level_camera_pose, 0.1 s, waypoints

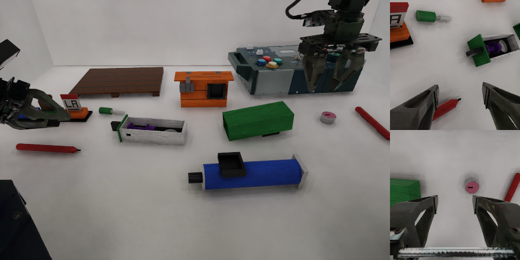R 285 228 470, 0 100 2, 99 -1 17, 52. L -278 255 383, 66 64 39, 75 -54 -39, 49. Camera 324, -1 60 80, 100 1 0
R571557368500600502599499517052 L431564346566564539575446461049

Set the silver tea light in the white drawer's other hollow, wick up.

R577562367500600499600500507052 L430564345566565539575447461050
